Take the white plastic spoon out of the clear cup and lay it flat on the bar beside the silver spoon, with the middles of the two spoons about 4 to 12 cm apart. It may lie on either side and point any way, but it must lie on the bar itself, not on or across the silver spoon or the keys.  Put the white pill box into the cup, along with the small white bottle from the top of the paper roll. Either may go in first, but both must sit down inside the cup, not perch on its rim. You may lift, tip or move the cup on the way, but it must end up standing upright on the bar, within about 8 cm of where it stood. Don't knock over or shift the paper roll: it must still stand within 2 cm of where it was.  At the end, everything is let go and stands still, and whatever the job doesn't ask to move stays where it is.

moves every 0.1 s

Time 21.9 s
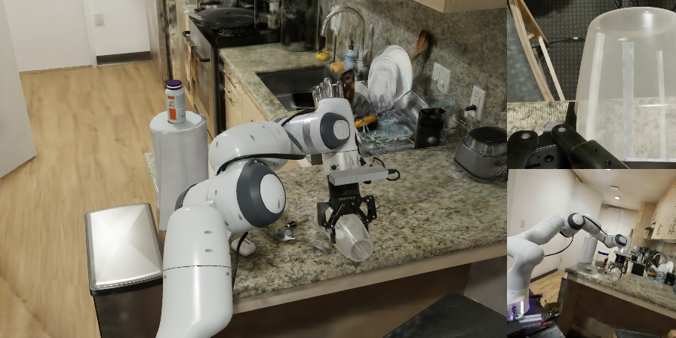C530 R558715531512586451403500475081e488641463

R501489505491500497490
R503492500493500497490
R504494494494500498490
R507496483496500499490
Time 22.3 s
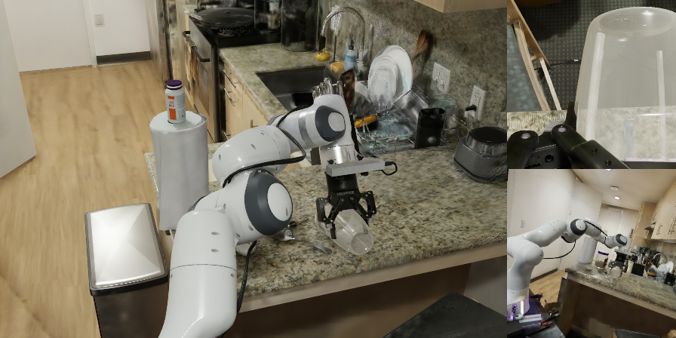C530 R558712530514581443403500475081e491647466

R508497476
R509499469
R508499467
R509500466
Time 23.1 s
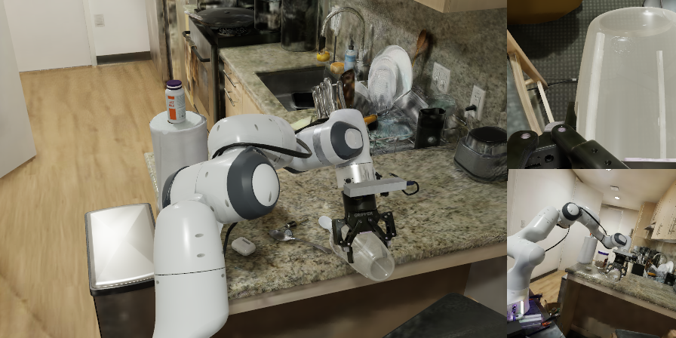C530 R565710505514580442403499476081e485627452

R505497485504499500490
R505494486506500500490
R505492481507500501490
R503496489504499500490
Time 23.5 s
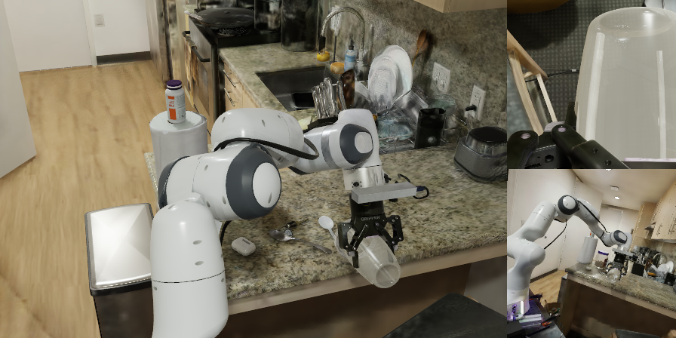C530 R567708499512585449403499476081e485619442

R504495489509499501490
R506489483515499502490
R505488482512500503490
R502495491503499501490
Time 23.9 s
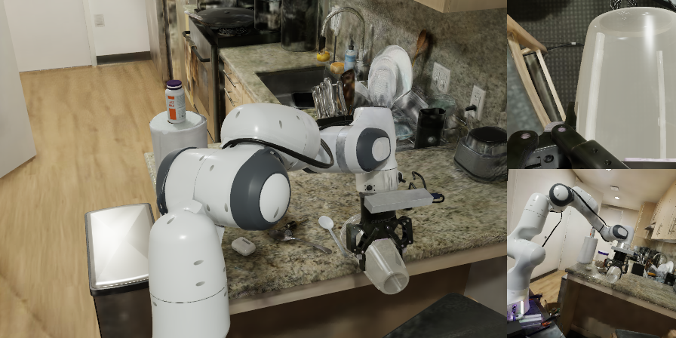C530 R568704492508592462403499476081e487610429

R499505507497499498490
R500504507
R503497500
R503496498
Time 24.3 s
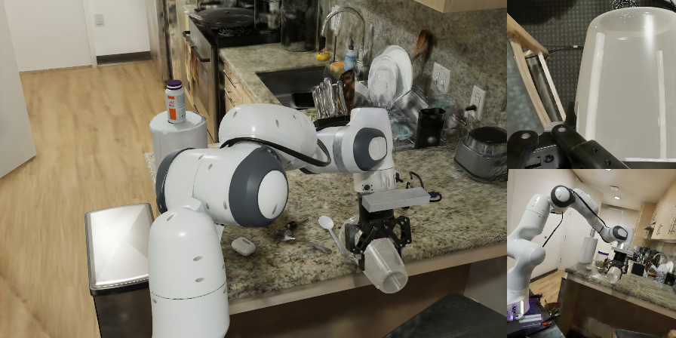C530 R568705494509592461403499476081e487611431

hold
R499502502
R502500501
R502499499
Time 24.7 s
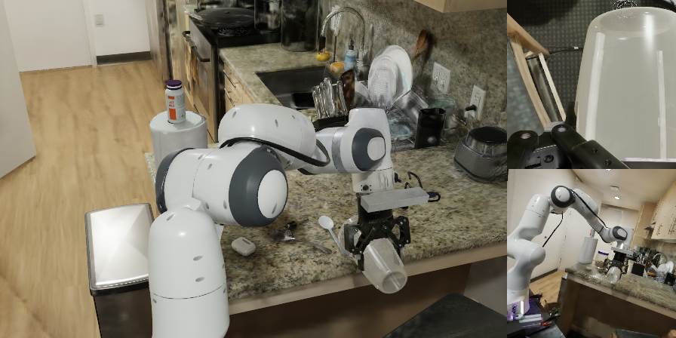C530 R568705494510591460403500476081e487611431

hold
hold
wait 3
R500499514508499502490
R500499527515499505490
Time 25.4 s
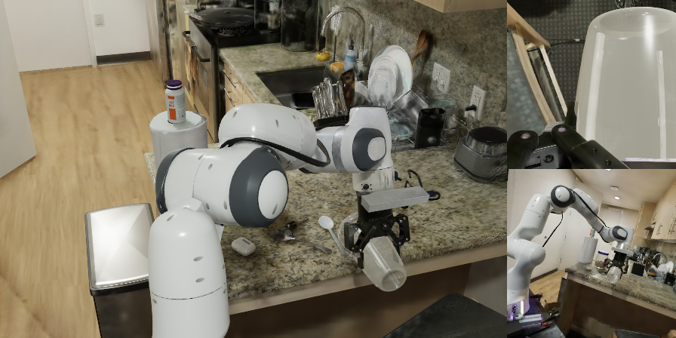C530 R568705498509594467403500474081e487611431

R500499532519499507490
R502501529518499507490
R500501532518499506490
R499501532518499506490
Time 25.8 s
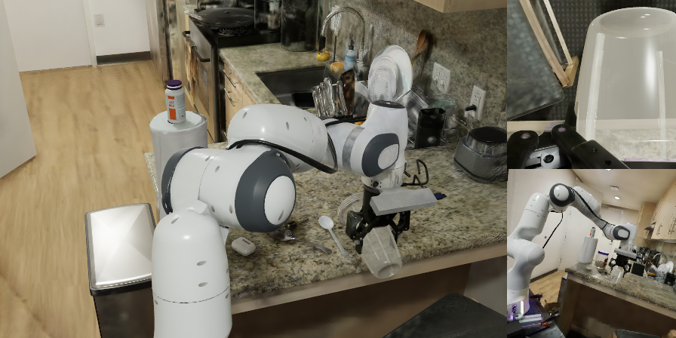C530 R568704511500600493404498473081e490610428

R500500532518498506490
R501500532518498506490
R501500532518499506490
R501500533518499506490
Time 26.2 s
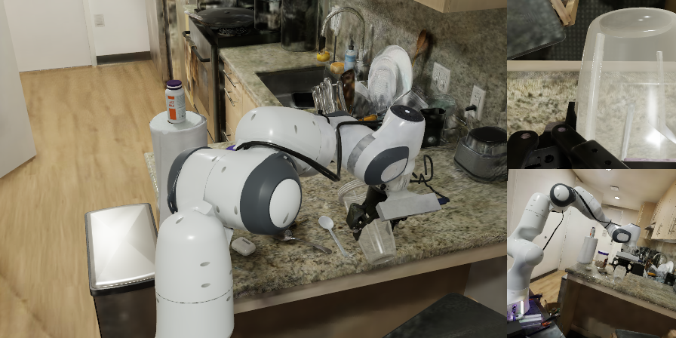C530 R568703524491598519405497470081e492610428

R501501532518499506490
R502500533518499507490
R502499533519498507490
R503499534519498506490
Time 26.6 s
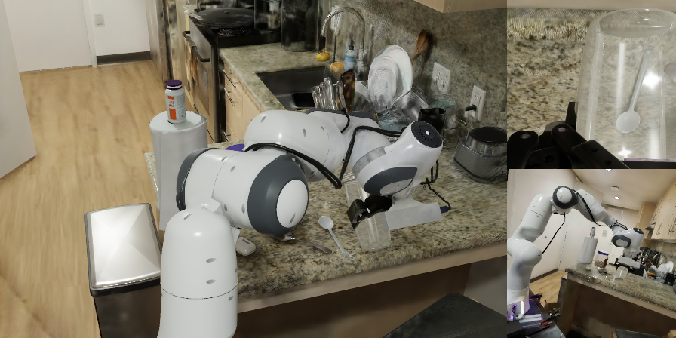C530 R568703537481588543406496466081e495612430

R502500533518499506490
R502499533518499506490
R502498533518499506490
R503498533519499506490
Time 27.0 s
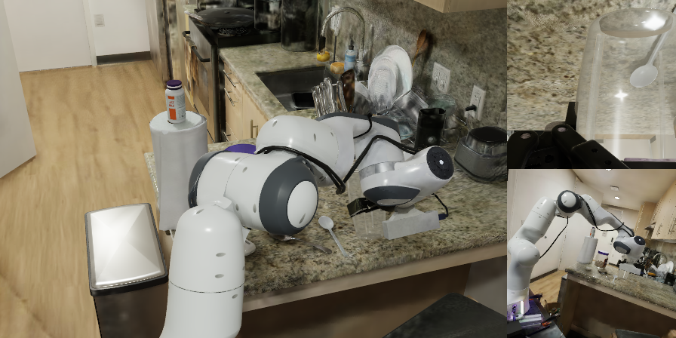C530 R568702550473572563407497464081e499616435

R502498533519499506490
R503499533519499506490
R503499532518499506490
R503498532518499506490
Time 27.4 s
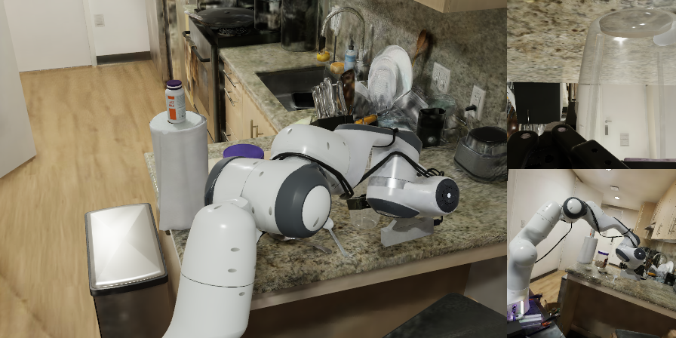C530 R568701563466551579408499461081e505621440

R503499519511499504490
R503505514508500503490
R502507513508500502490
R502508512507500502490
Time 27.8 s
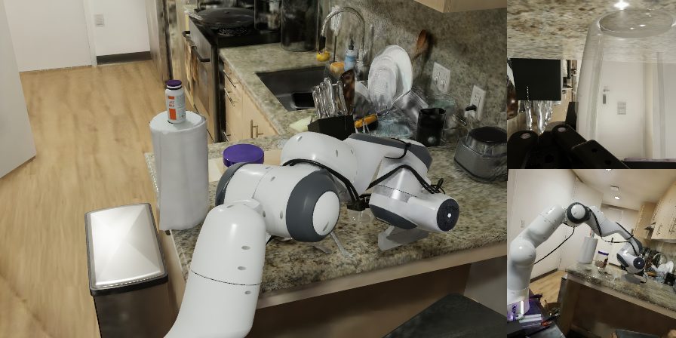C530 R568704569463540584408500460081e508626444

R504512505
R503507502
R501509502
R501511502
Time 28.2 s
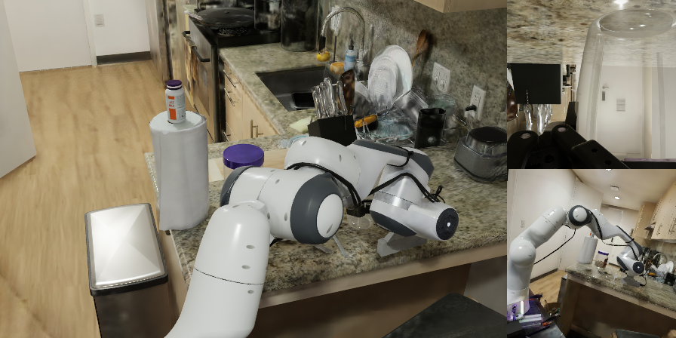C530 R568708570463539584408500460081e510628445

R503506501
R503503501
R503505501
R502508501
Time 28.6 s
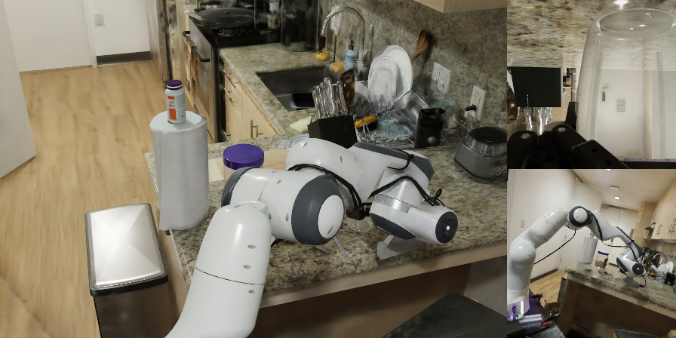C530 R568710570463539585408500460081e510629446

R502507501
R502503502
R502500502
R503501501501501500514
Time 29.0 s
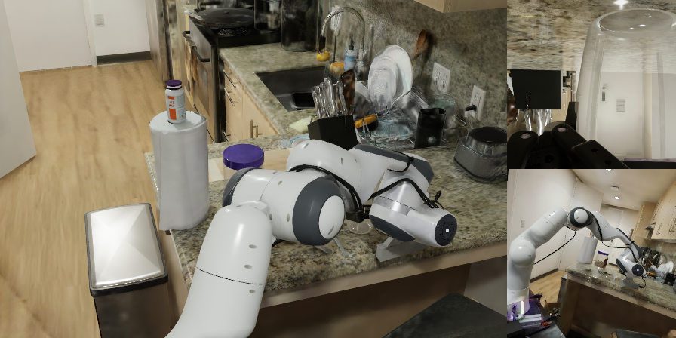C530 R568711570463538585408500460081e511630447

R503502501501501500508
R502502500501500501508
hold
hold
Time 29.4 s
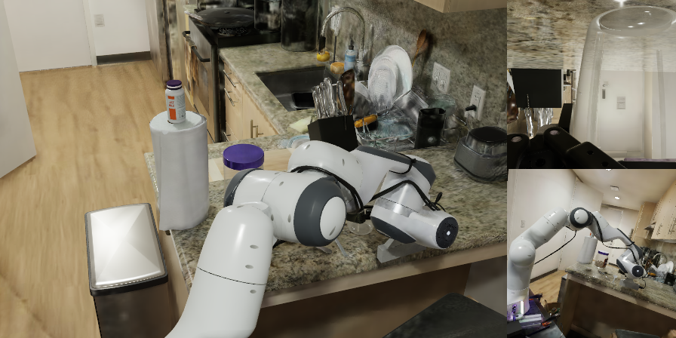C530 R568711570463537585408500460089e511630447

hold
hold
hold
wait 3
R505494489
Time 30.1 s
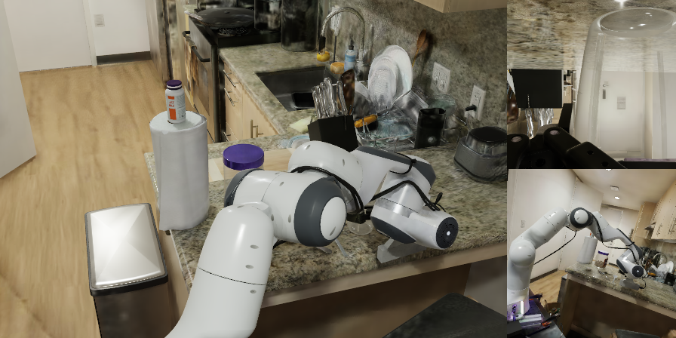C530 R569712570463537585408500460089e511630446

R510489476
R512481468498500499500
R510477469497500499500
R505468477493500497500
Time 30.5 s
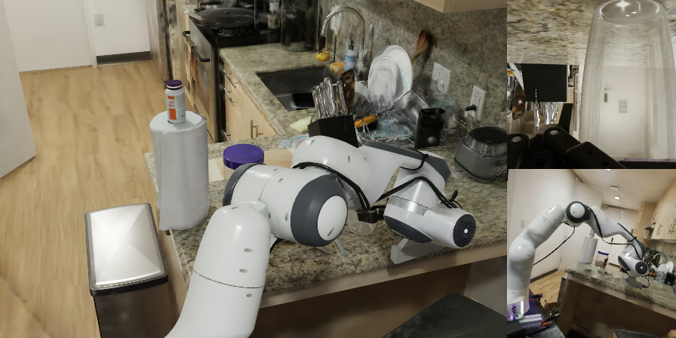C530 R574703559464541584408500461089e510624440

R505461479491500496500
R499454478490500496500
R492456477490500497500
R480463473492501498469
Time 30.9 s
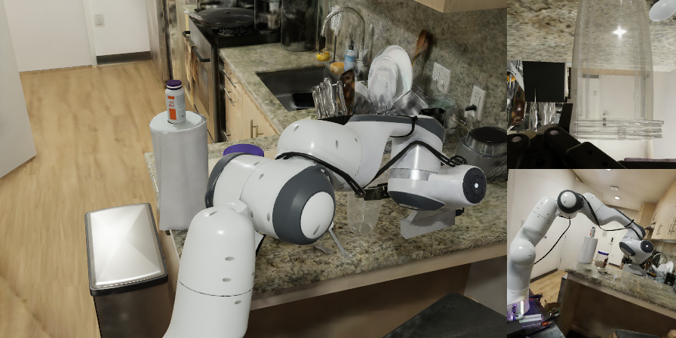C530 R574685550467553578408500461087e504614429

R472465471494501498469
R466469468495501498473
R467469468495502498483
R466469469496502499494
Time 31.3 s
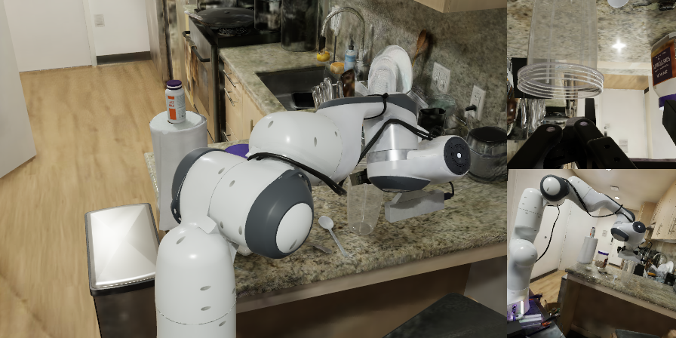C530 R561670538470559575407500463058e494605411

R466469468496501499500
R467469468496501499500
R467469469495501499500
R466473478496501498500
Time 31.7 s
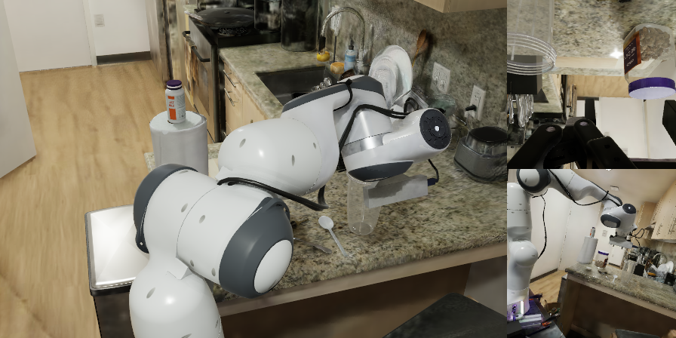C530 R548656526471563572407499464058e486602391

R469477485496501498500
R471486500496502499500
R473490509496501499500
R473493515497501499500
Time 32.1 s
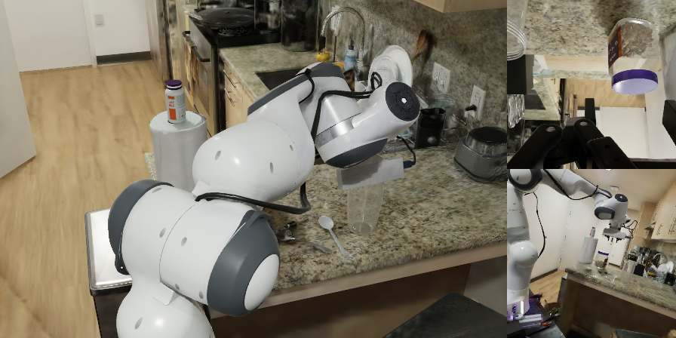C530 R535649527474567569406499465058e481602384

R473492516497501499500
R473492516497501499500
R473491516497501499500
R474492516497501499500
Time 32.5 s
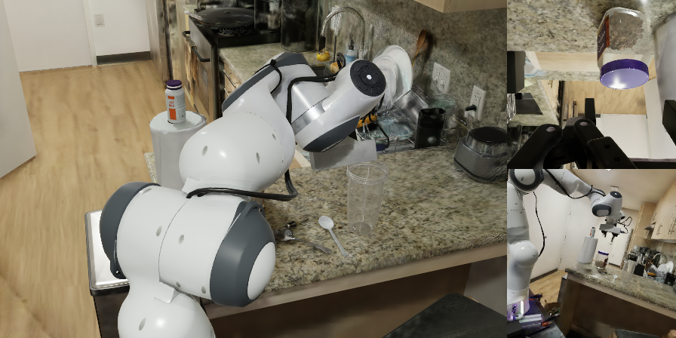C530 R524645533475570567406499466058e480602386

R475492517497501499500
R474492518497501499500
R474492517497501499500
R474492517497501499500
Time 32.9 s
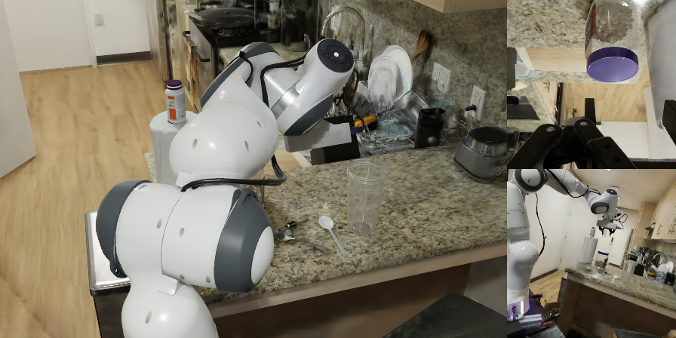C530 R512641541477573564405499467058e479602389

R474491517497501499500
R474491517497501499500
R474492517497501499500
R474492517497501499500
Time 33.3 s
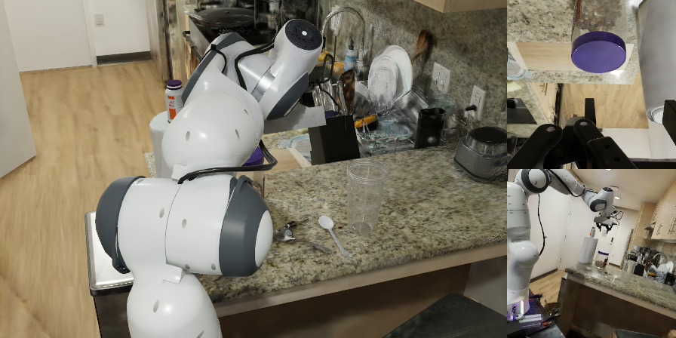C530 R501638548479576562405499469058e478602394

R474492517497501499500
R474491517497501499500
R474491517496501499500
R474491517496501499500
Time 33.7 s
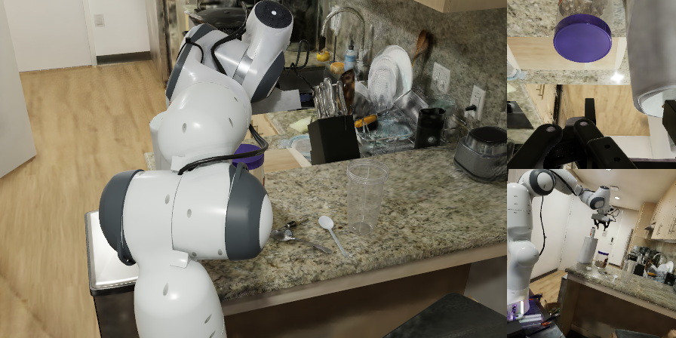C530 R489634555481578559405499470058e478602400

R474491517497501499500
R474491517497501499500
R474492517497501499500
R474491518497501499500
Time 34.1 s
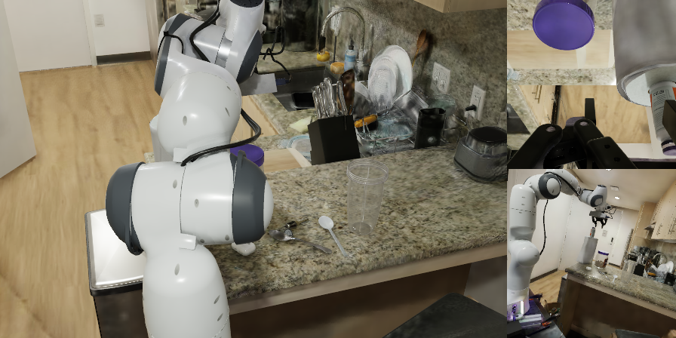C530 R478630562482581556404499471058e479603408

R475491517497501498500
R474491517496501498500
R474490517496501499500
R474491518497501499500
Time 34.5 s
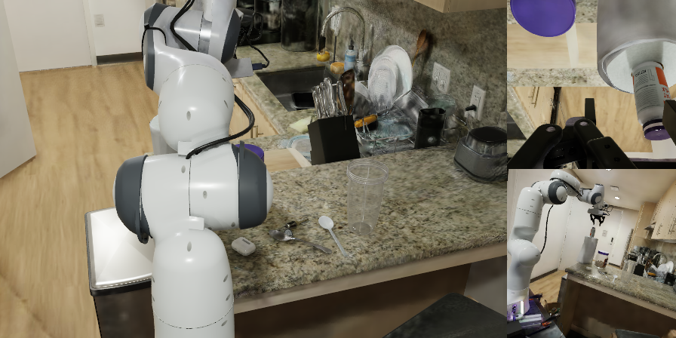C530 R467626570484583553404499472058e479606418

R474490517497501499500
R484494510
R487495509498501499500
R488495509
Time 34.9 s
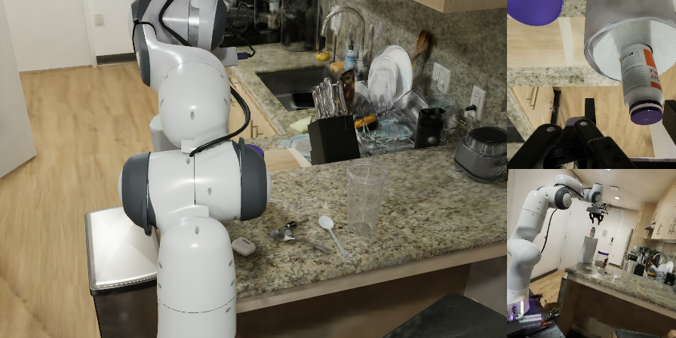C530 R460623574485585551404499474058e478609427

R481494510498500499500
R490497506
R495497505
R493497504499501499500
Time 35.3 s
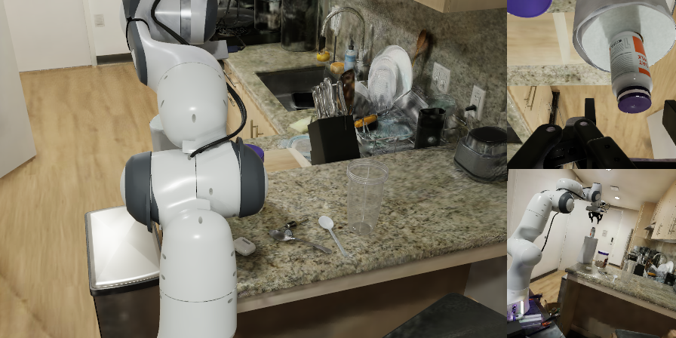C530 R455622577486586550403499474058e477612433

R490498505
R492498505
R494498503
R494498502499500499500
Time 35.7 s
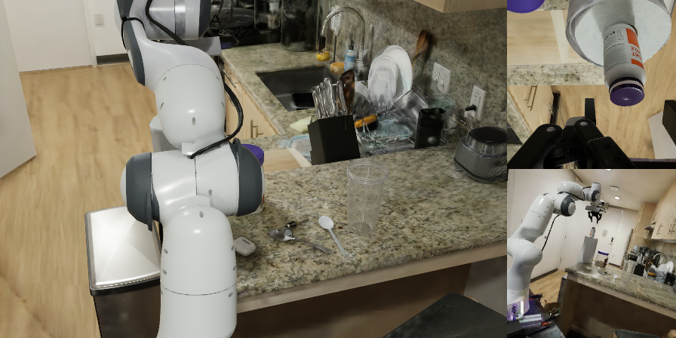C530 R452621579487586549403500474058e476615438

R493498503
R494498504
R497499502
hold
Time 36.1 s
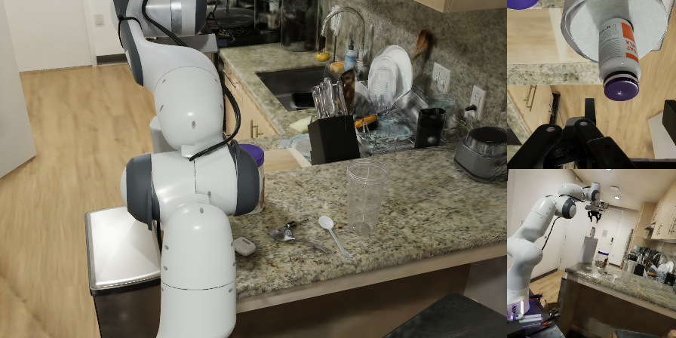C530 R450620580487586549403500474058e475617441

hold
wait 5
R498510506
R497519513
R496523518
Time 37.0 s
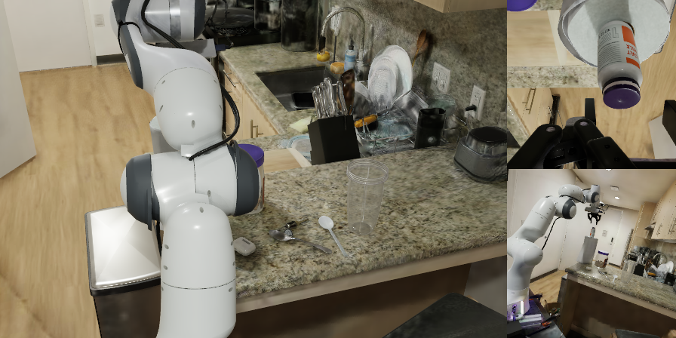C530 R449625583487587548403500474058e475618442

R497520516
R497513510
R498512508501500501500
R498512508
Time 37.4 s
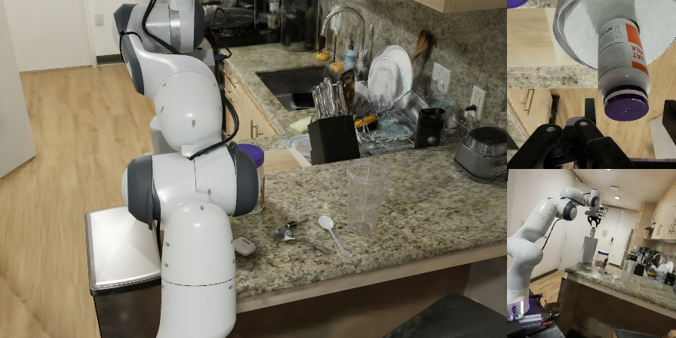C530 R448631587487586549403500474058e475619444

R499513508
R499506505
R499501503
R500500501500500500460
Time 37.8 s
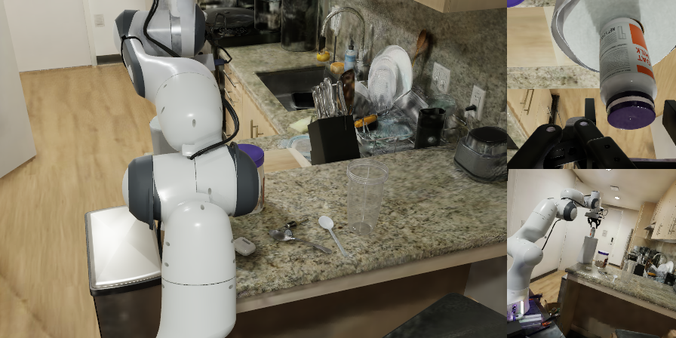C530 R448634589487586549403500475056e475620445

R499501501500500500460
R500501501500500500460
R500501502500500500460
R500494500500500500463
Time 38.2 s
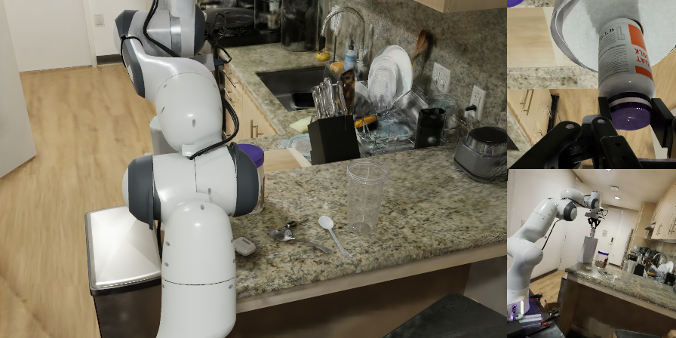C530 R448634589487586549403500474037e475620445

R501487499500500500463
R502481494500500500463
R502481491
R501490494
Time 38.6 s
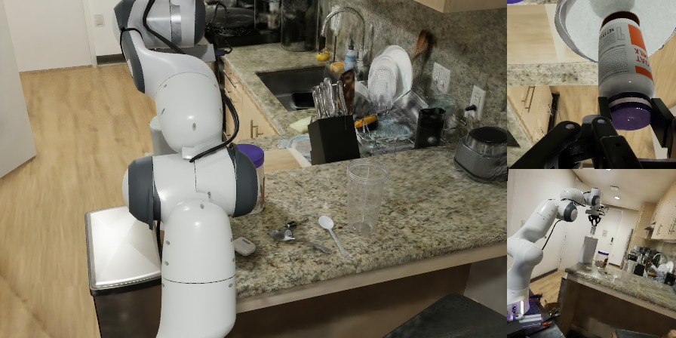C530 R448627587487586549403500475037e474621446

R500497498
hold
hold
hold
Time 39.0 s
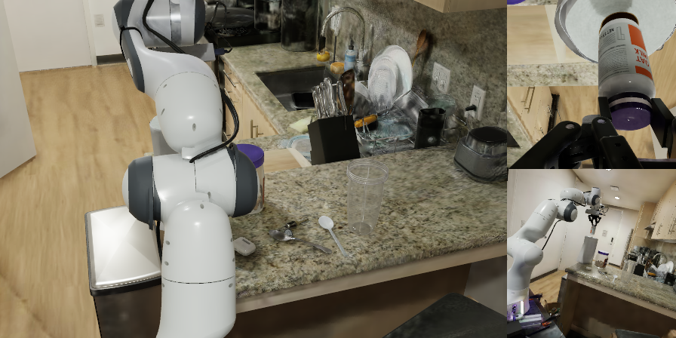C530 R448627587487586549403500475037e475621446

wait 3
R514499498500501500490
R528499496500502500490
R537498493499503500490
R533499493499503501490
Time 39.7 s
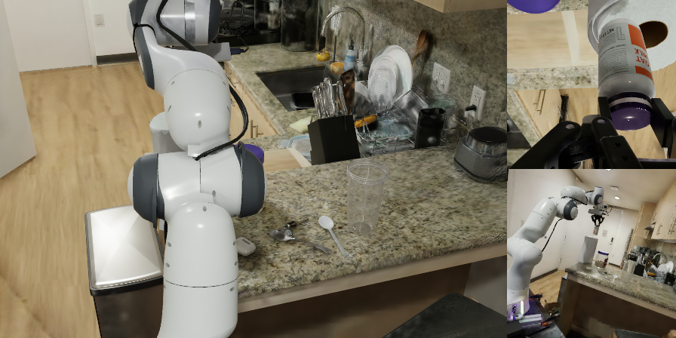C530 R459626586489586549403500478037e477619443

R530499494499503500490
R532500494499502500490
R532498494500502500490
R531499493499503501490
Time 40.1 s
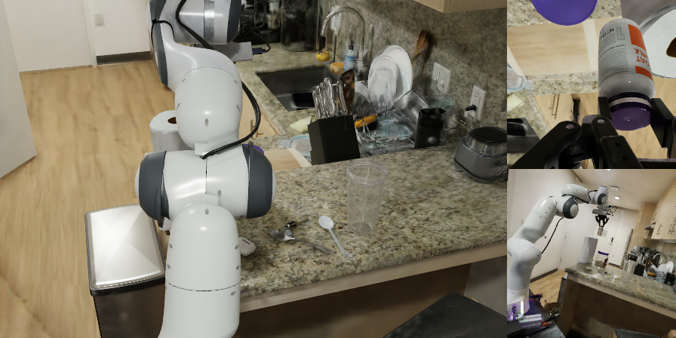C530 R474626584492587549402500483037e481617441

R531499494499503501490
R532500494499502501490
R532502494499502500490
R531504493499503500490
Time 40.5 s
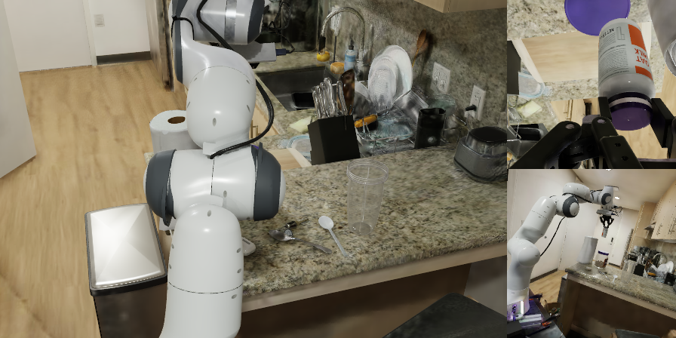C530 R488626582494587548401500487037e485616439

R529506494499503501490
R531507495500503501490
R532508494
R530508494500502500490
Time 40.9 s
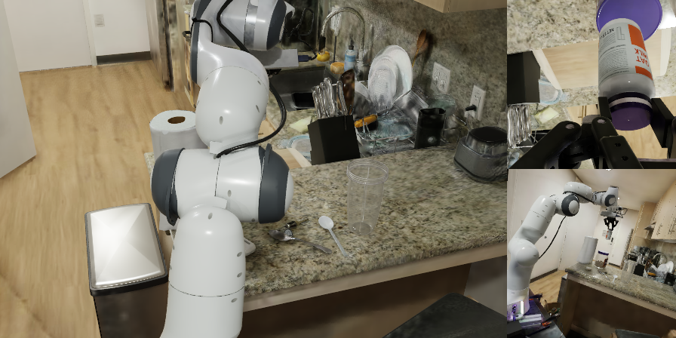C530 R502629580496588548400500491037e487615437

R530508494499503501490
R531508495499503500490
R531509495499502500490
R530508495500503501490
